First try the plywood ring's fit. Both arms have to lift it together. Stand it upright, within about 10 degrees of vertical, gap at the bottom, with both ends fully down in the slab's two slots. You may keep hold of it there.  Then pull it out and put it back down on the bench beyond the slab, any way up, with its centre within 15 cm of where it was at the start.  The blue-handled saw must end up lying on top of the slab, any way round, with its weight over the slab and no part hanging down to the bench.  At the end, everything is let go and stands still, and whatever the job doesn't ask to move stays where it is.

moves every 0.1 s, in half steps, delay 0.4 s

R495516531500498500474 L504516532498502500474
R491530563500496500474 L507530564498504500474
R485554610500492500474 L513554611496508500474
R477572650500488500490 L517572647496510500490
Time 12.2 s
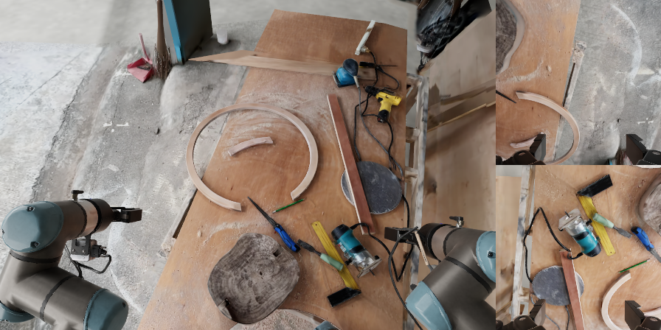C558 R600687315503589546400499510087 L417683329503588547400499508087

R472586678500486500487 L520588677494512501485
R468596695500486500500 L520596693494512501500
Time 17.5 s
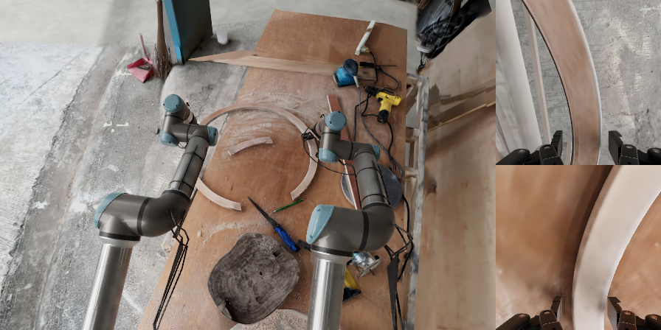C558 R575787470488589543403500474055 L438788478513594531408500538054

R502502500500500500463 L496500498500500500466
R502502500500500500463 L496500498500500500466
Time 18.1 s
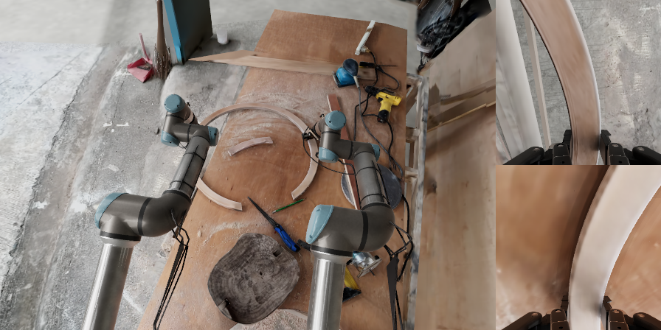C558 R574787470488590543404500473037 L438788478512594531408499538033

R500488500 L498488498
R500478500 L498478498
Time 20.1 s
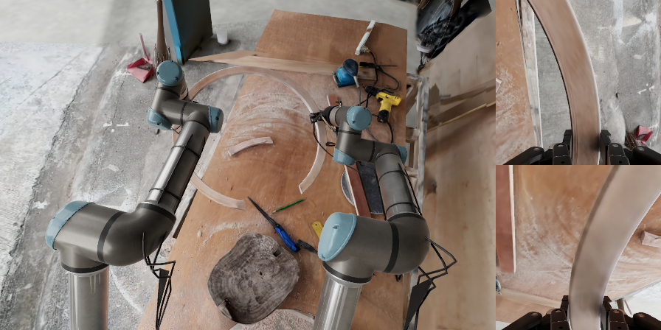C558 R570731458475566571406503465037 L435715449486590542406475523033

R472414397536484516490 L493374285506470519490
R472418393536484516490 L495378283506472519490
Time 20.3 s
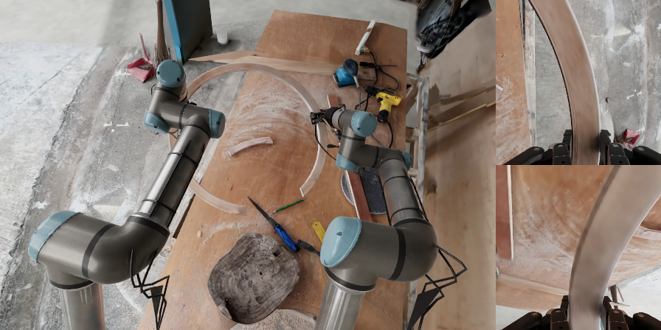C558 R568725453471560574408503462037 L434706438480589541406471518033

R473422388534486516490 L499382281506472519490
R473426384534486518490 L501388278506472519490
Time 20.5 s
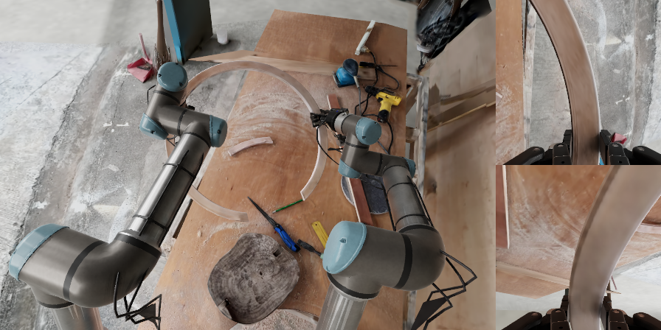C558 R566720447467554577409503459037 L433698425473587541407466511033

R474430382534486518490 L504392276506472519490
R474434380534486518490 L508396276508472517490
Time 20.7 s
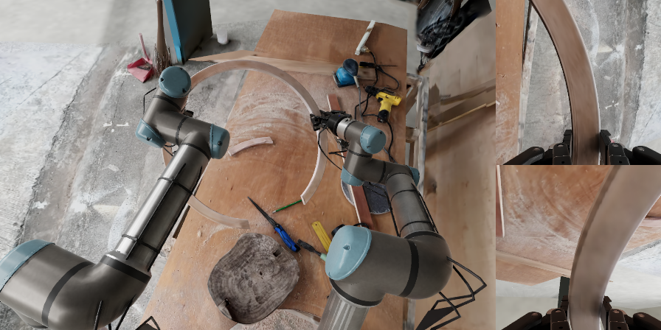C558 R564715441462547580410503456037 L433691412467586540407462505033

R476438376535486520490 L510402273508472517490
R475440374533486520490 L514406271508472517490
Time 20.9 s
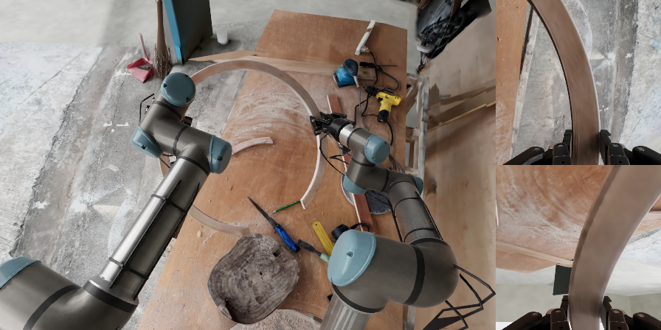C558 R562711435458540582412503453037 L433684399462584539409459499033

R477444372533486520490 L516412271510470517490
R477448370533488522490 L518416268510470517490
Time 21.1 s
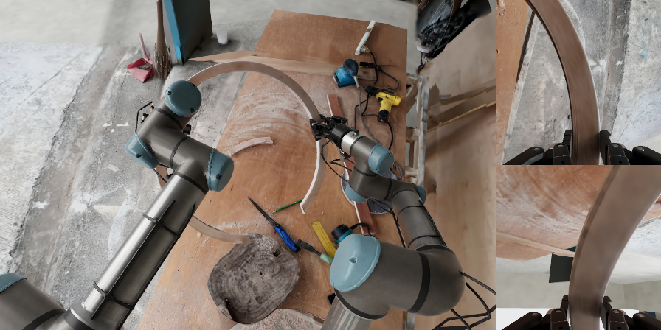C558 R560707428454532583413503450037 L434677386456582537411455493033

R479452368533488522490 L522422270512472519490
R480456365533488522490 L526426270512474519490
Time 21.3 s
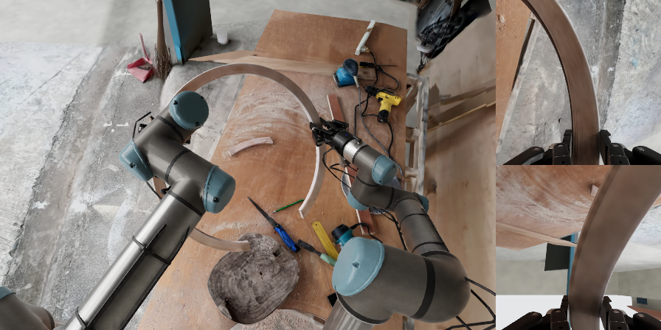C558 R559703420450524583415503448037 L435672372451580536413452487033

R482462365531488523490 L530432273516476518490
R484466365531488525490 L532438273518478520490
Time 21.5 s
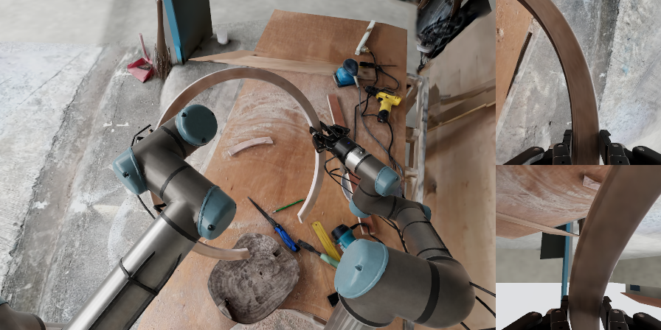C558 R557700413446516583416503445037 L437667359446577534416449481033

R489470366531488525490 L539444278521480522490
R493476368531488525490 L542448284525482521490
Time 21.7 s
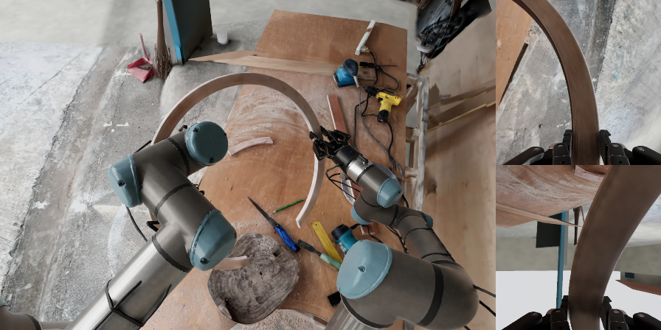C558 R556697405444507582418502443037 L439662345441574532419447475033

R499484371529490525490 L548456289527486523490
R503488373529490525490 L555460292529488525490
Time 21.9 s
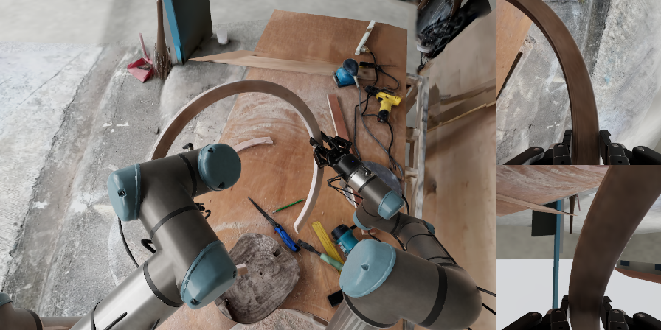C558 R555695399442501581419502442037 L441659335438572532422445471033

R510496374529492525490 L561470298531490527490
R516502375529492527490 L568478301533490528490
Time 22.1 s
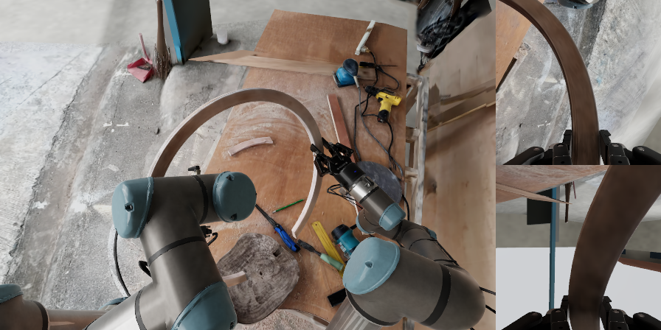C558 R554693389440491579420502440037 L445655318432566532427442464033

R521512381527492525490 L569492309533492528490
R521520385525492525490 L568504317531492529490
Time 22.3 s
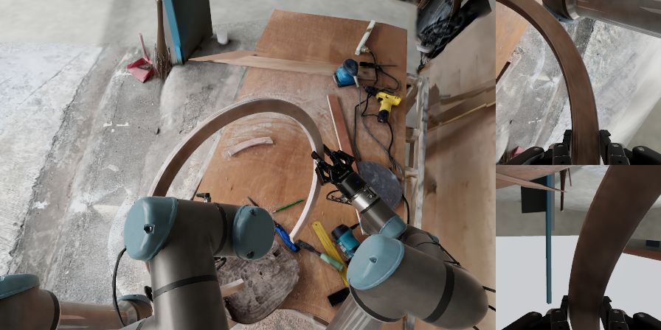C558 R554692381439482577422502438037 L448653305428561533430441459033

R516528410518494520490 L552514353525494523490
R510532430514496515490 L535522385518494518490
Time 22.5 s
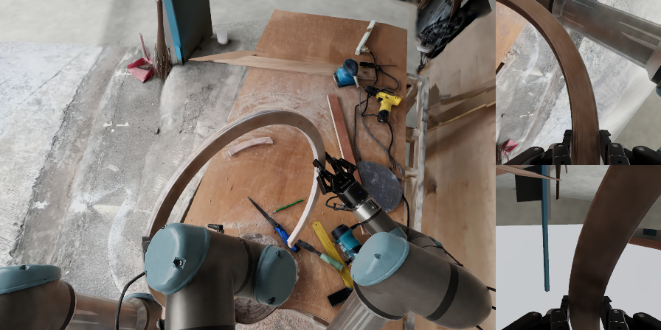C558 R555691374439475575423501437037 L453651293425555536435440454033

R507530457507498509490 L518524425512496513490
R505528475505498506490 L505524455507496507490
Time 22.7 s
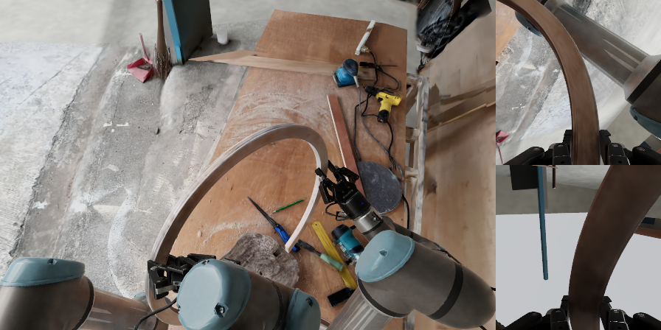C558 R556692366439467572423501436037 L458651282421548538439440449033

R505524487 L497522474502496504490
R505520493 L494518485
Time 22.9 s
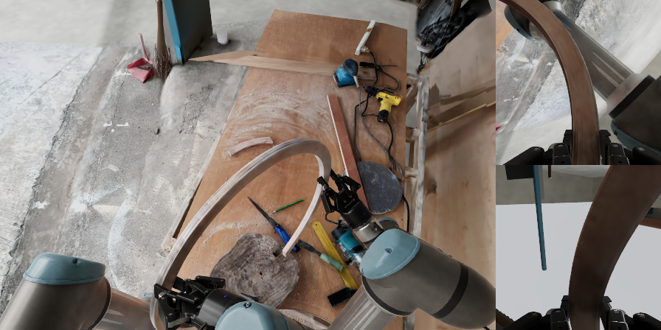C558 R556694361439462570424501435037 L461652274419542540442440445033

R504512498 L493512489
R504508500 L491506491
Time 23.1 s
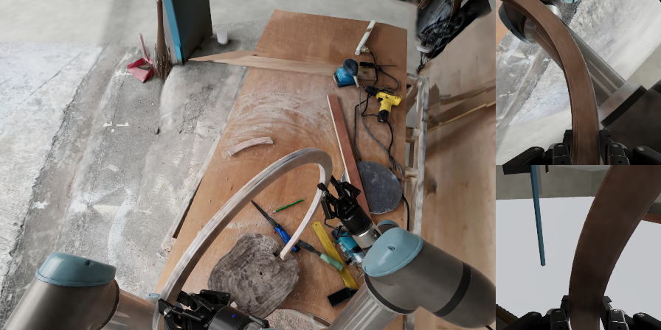C558 R556696358439460569425501434037 L463654270418540541443440444033

R504502500 L491502493
R504500502 L491500493
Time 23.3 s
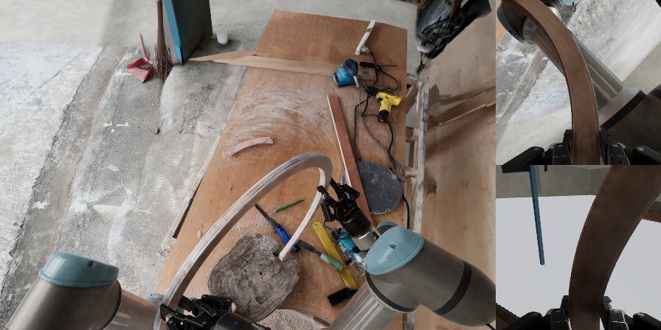C558 R556697358439459568425501434037 L463655269417539541444440443033

R504500502 L491500493
R504498502 L491498493
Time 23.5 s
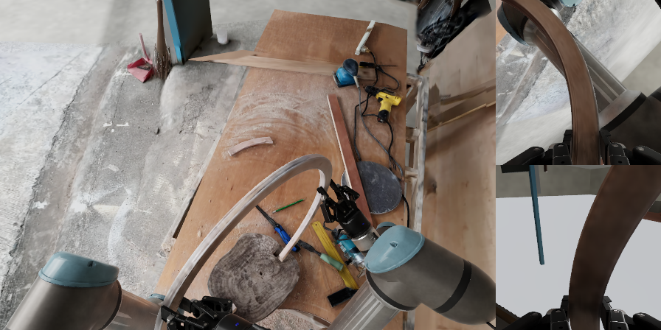C558 R556698358439459568425501434037 L463656269417539541444440443033

R504498502 L491498493
R504498502 L491498493
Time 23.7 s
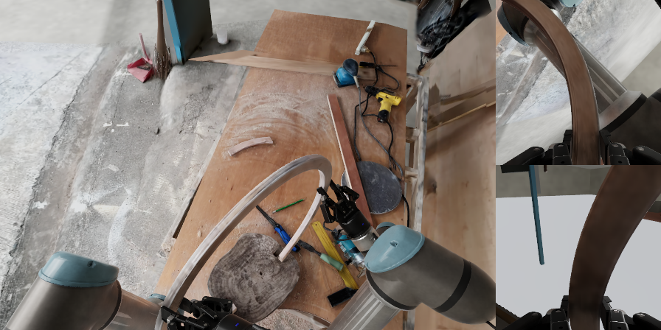C558 R556698358439459568425501434037 L463657269417539541444440443033

R506500501502504504490 L494498497502498504490
R506500501505504507490 L496498498505500507490
R508502501507506509490 L498498502507502509490
R508502501507506511490 L500498504509502511490
R506504501507506511490 L500498504507502511490
R506502501507504511490 L502500504507502511490
R504502500505504507490 L500500502505502507490
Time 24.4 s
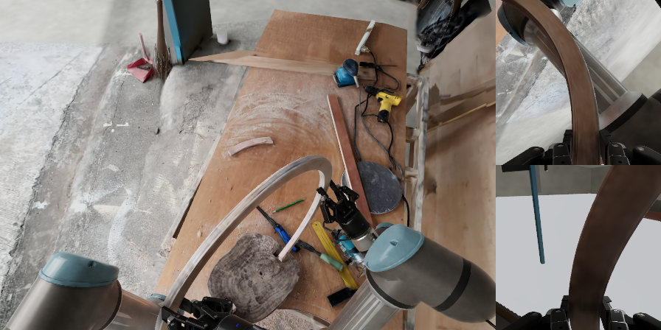C558 R557699358440458568425501434037 L463657269417538541444440443033

R502500500503502506490 L500500500503500506490
hold
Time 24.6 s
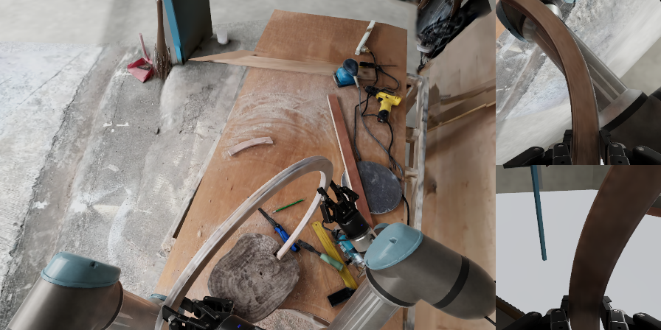C558 R557699358442455568424500435037 L464657269417535543445440442033

hold
hold
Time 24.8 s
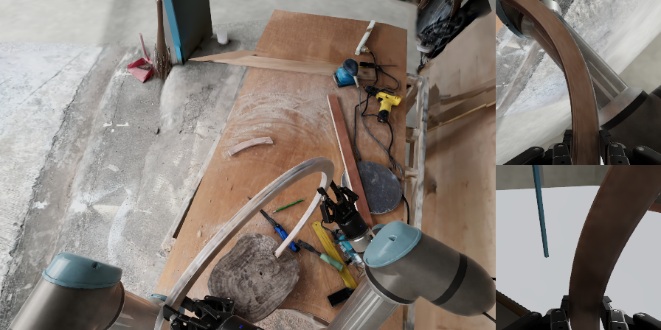C558 R558699358444453568423499436037 L464657270416532544446440441033

L496500498
L496500498
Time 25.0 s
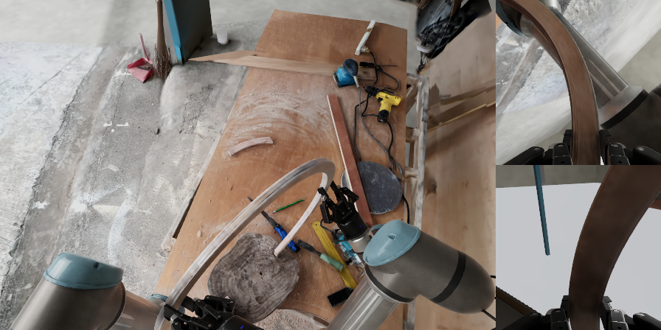C558 R558699358444453568423499436037 L464657270416531544446440441033

L496500498
L496500498
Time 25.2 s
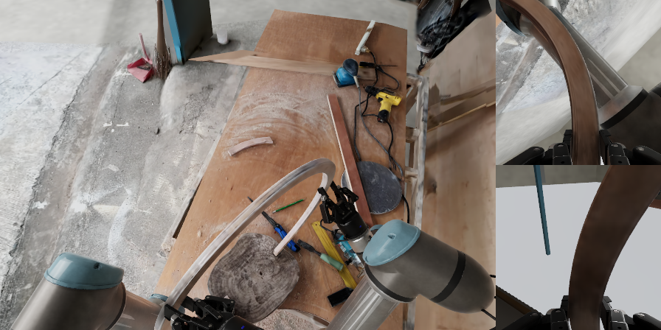C558 R558699358445452568423499437037 L464657270416531544447439441033

L496500498
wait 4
R504500500 L504500496
R506500499 L507500493
R506502499 L507502493
R506504499 L507504493
R504506500 L506506495
R504506500 L504506496
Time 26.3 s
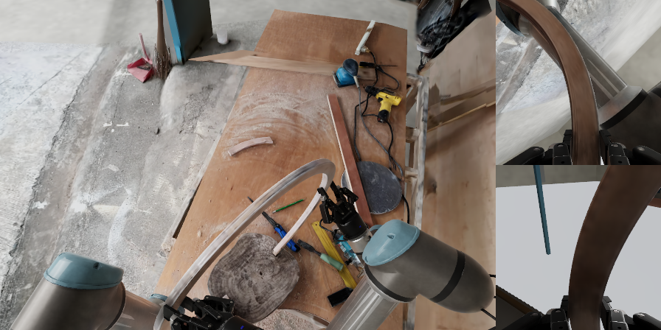C558 R557699358445452568423498436037 L464657270416531544447439441033

R502508500 L504508498
R502508502 L504508498
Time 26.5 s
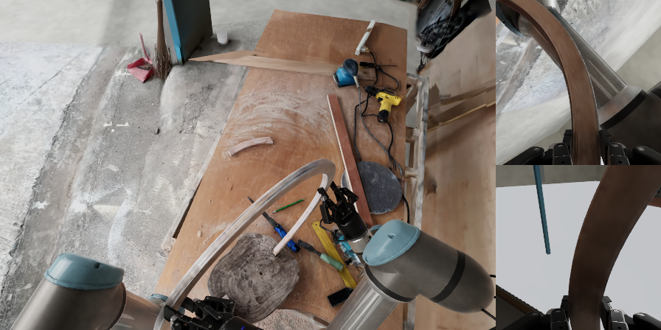C558 R558699358445452568423498436037 L464657269415531544447439441033

R502510502 L502508498
R502510502 L502508498
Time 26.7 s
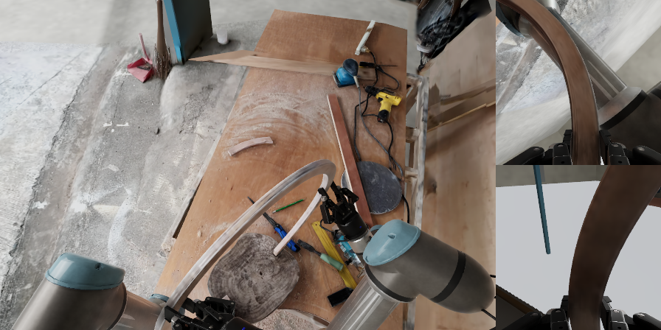C558 R558700357445452568423498436037 L464657269415531544447439441033

R500510500 L500508498
R500510498 L500508496
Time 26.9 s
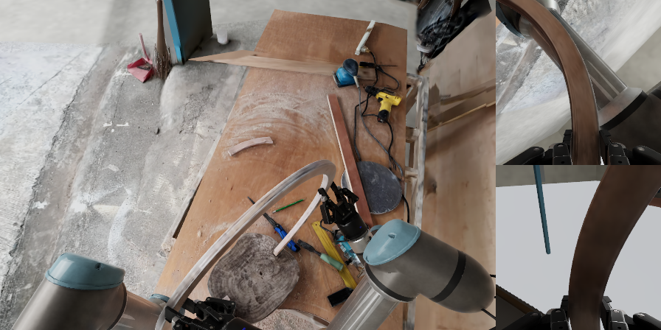C558 R558700357445452568423498436037 L464657269415531544447439441033

R500508498 L498506496
R498508498 L498506496
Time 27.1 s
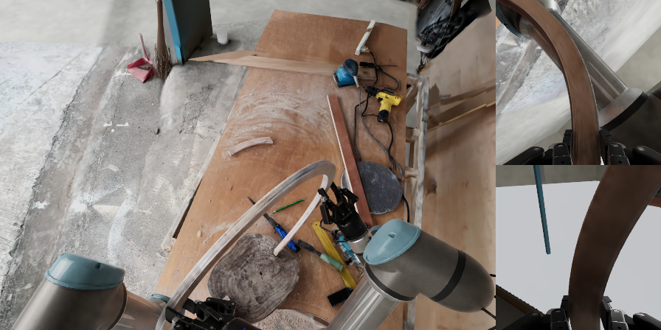C558 R558700357445452568423498436037 L465658269415531544447439441033

R498506498 L498508496
R498506498502498498490 L498508496
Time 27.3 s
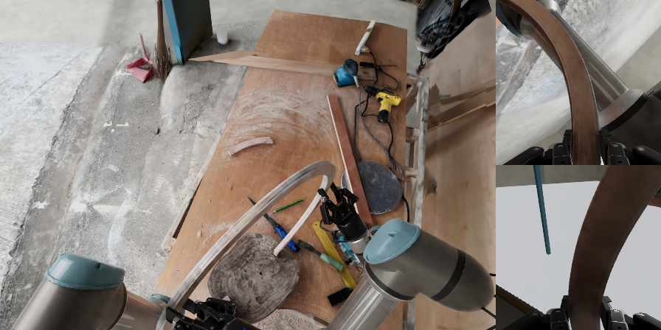C558 R558701357445452568423498436037 L465658269415531544447439441033

R498506498 L495510494502500498490
R498506496 L495512493
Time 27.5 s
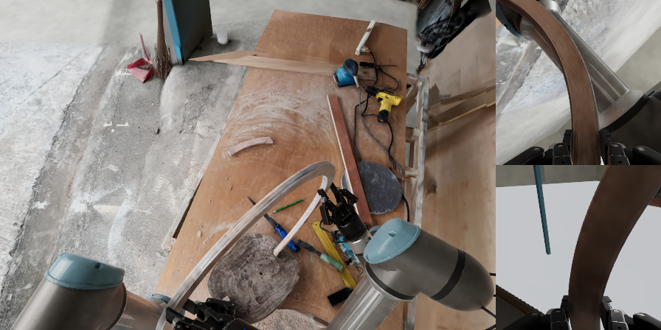C558 R558701357445452568423498436037 L464659269415531544447439441033

R498506498 L495512494
R498508498 L498512496
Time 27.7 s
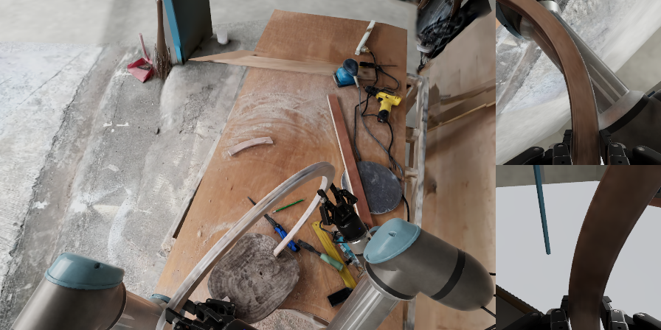C558 R558701357445452568423498436037 L464659269415531544447439441033

R500508500 L498512498
R500510500 L498510498
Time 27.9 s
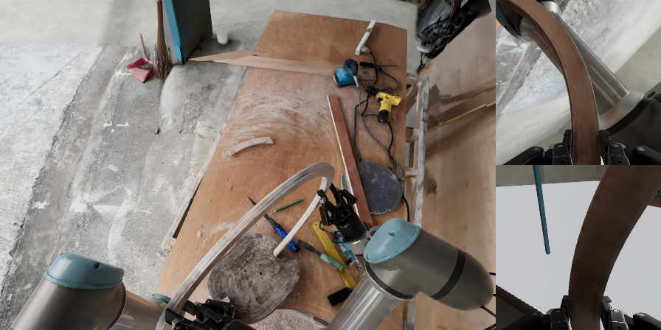C558 R557702357445452568423499436037 L464660268415531544447439441033

R500510500 L500510498
R500510500 L500510498
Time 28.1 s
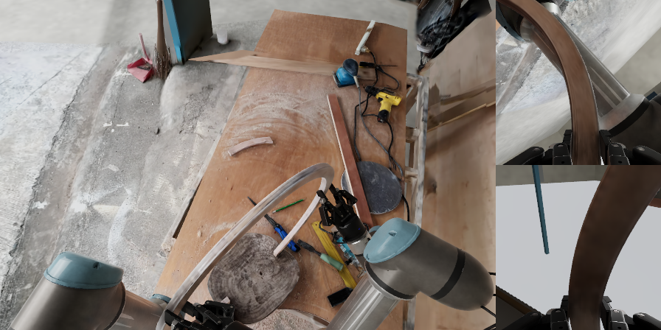C558 R557702357444452567423499436037 L464661268416531544447440440033

R500510500 L500510498
R500510500 L500510498
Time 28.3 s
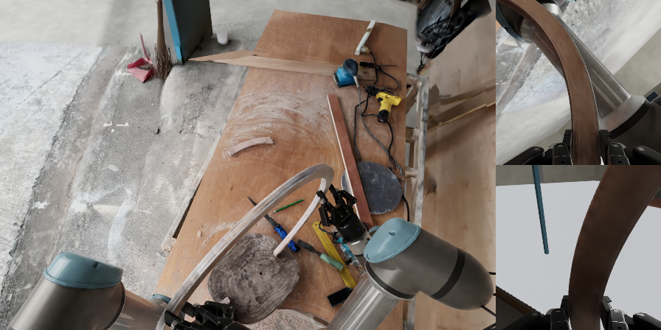C558 R557702357444452567423499436037 L464661268416531544447440440033

R500510500 L500510498
R500508500 L500508498
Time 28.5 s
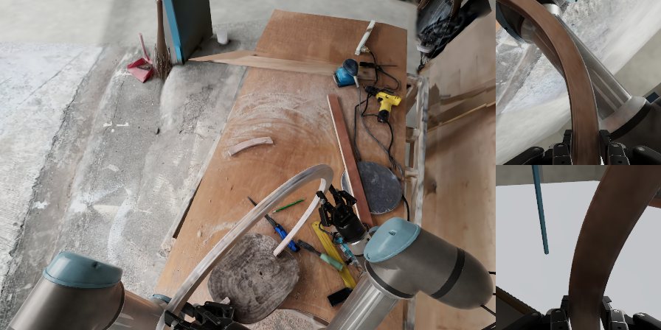C558 R557703357444452567423499436037 L463662268416531544447440440033

R500508500 L500508500
R500508502 L500506500
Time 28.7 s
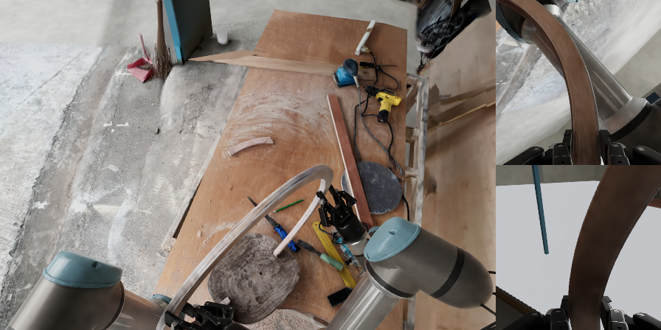C558 R557703357444452567423499436037 L463662268416531544447440440033

R502508502 L500506500
R502508502 L500506500
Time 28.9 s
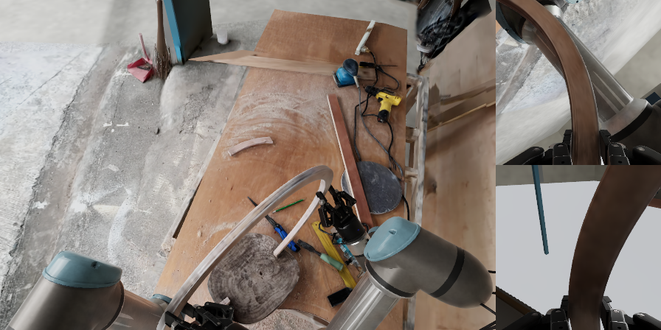C558 R557704357444452567423499436037 L463663268416531544447440440033

R502506502 L500506500
R502506502 L500506500
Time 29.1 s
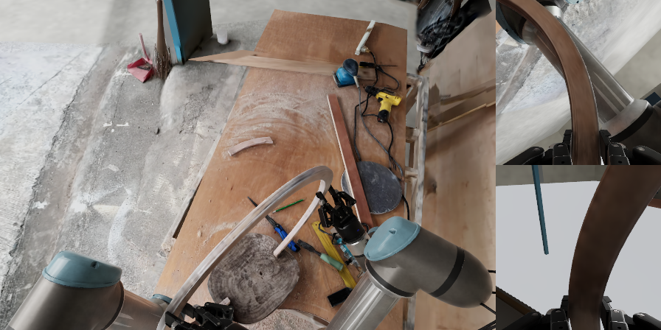C558 R557704357444452567423499436037 L463663268416531544447440440033

R502506502 L500506500
R502506502 L502506500
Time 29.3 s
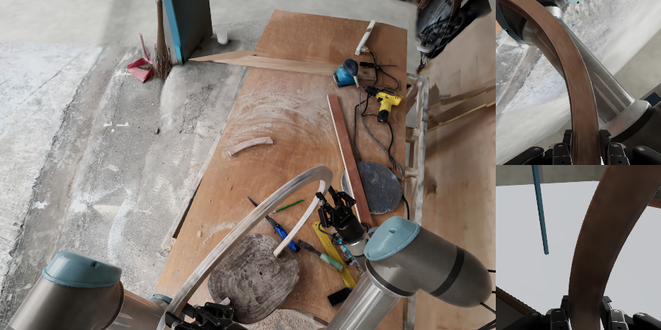C558 R557705357444452567423499436037 L463664268416531544447440440033

R500500500 L500500500
hold
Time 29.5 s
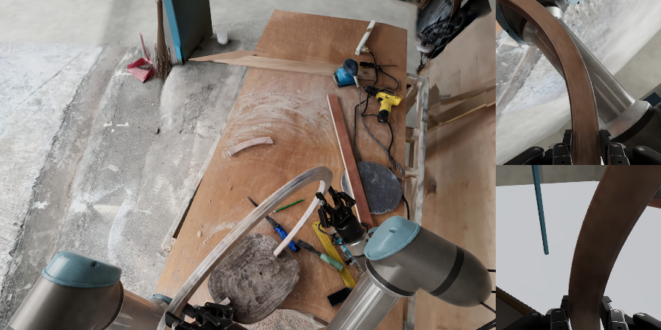C558 R557705357444452567423499436037 L463664268416531544447440440033

L502498500
hold
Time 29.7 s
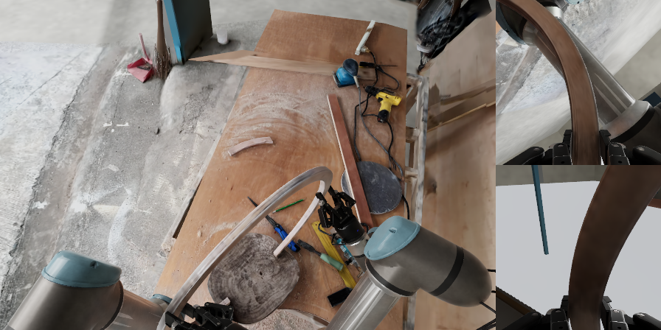C558 R557705356444451567423500436037 L463664268416531544447440440033

R500502502 L502498502
R502504502 L504498504500500500490
R500500500 L500500500
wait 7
R500488500 L500488500
R500476500 L500474500
R500454500 L500452500
R500436500 L502432500
R500432504 L501430506
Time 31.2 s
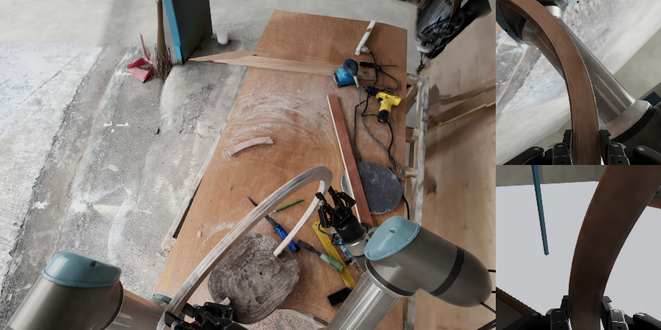C558 R557705356444452567423499436037 L463664268415530544447440440033

R503436508 L499434512498500498490
R498444532491502491490 L482442552493502491490
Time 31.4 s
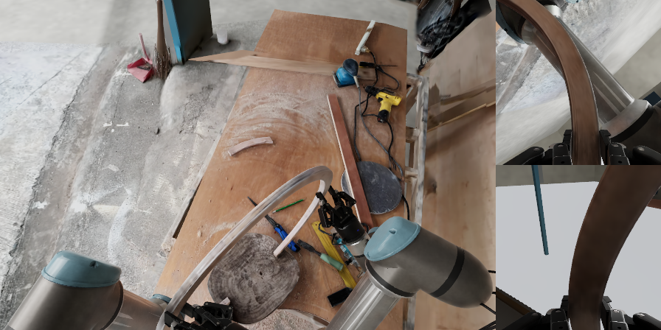C558 R557703356444452567423499436037 L463662268416530544447440440033

R494450557484504484490 L464450591486504485490
R488460584475506477490 L445464631479506478490
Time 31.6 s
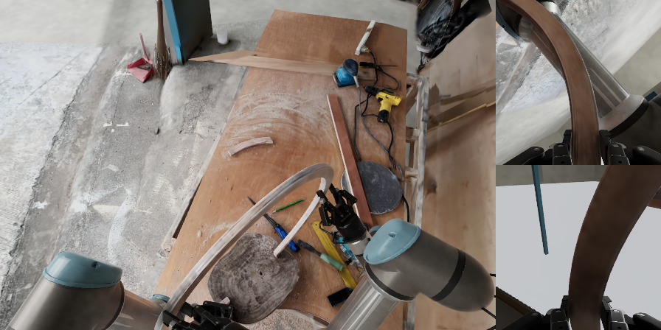C558 R557699356444452567423500436037 L463658268416530544447440440033

R482470603471506471490 L428474661473508473490
R479482613468506469490 L422490678471508471490
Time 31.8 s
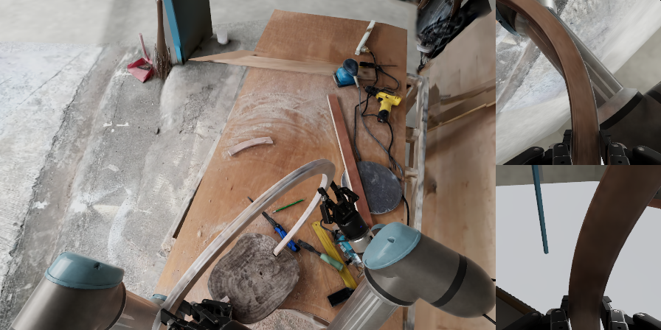C558 R557695357444452568423499436037 L463654269416531544447440441033

R479492619466506468490 L421500688469508471490
R484502625466508468490 L422512698471510471490
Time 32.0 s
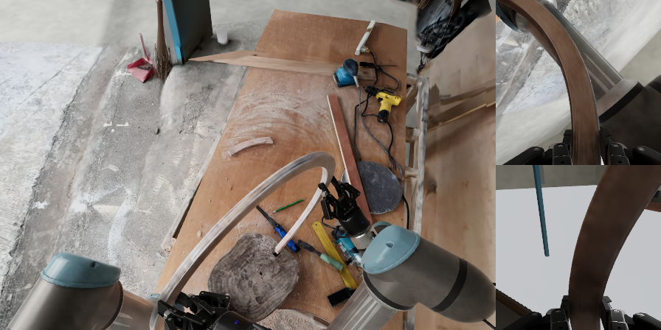C558 R557693360443456569423500436037 L461652273417534544445440442033

R487510628466508470490 L425522708471512471490
R493518630466508470490 L430530713472514471490
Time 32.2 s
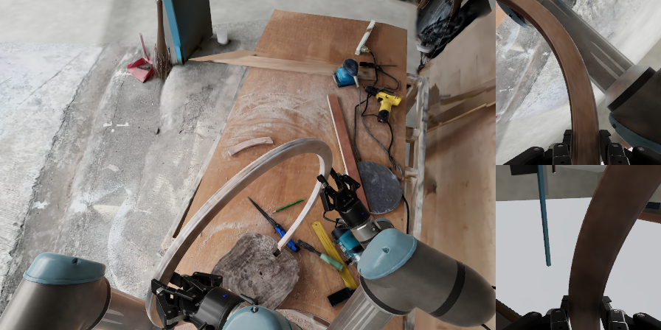C558 R556691367442466574422500438037 L456650285420542542440439448033

R499522631469508471490 L437534719475516473490
R503526629469506475490 L443540718477520474490
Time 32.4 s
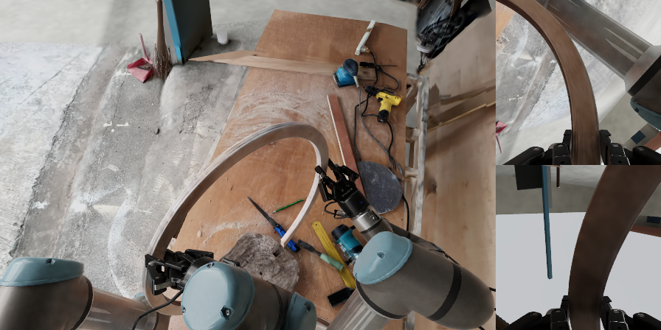C558 R555690373441473576421501439037 L453651293422548541437439452034

R506530626471506477490 L447542720481524478490
R510532624471504479490 L453546719486526480490
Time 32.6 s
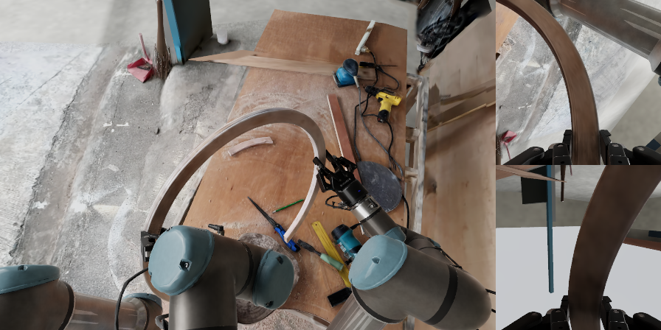C558 R554691383441484579420502441037 L447653309428558538431440459034

R512534623469504479490 L457550718488528479490
R514538625469504479490 L459558722490530479490
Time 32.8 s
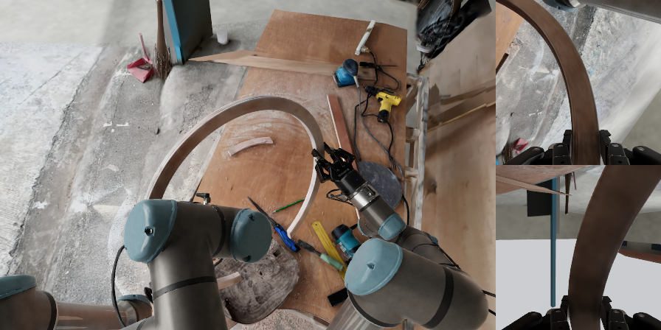C558 R555692391442493581419502442037 L444656321433564536426442465034

R517544627468504482490 L462564728492532479490
R519550629466506482490 L465574736493534477490
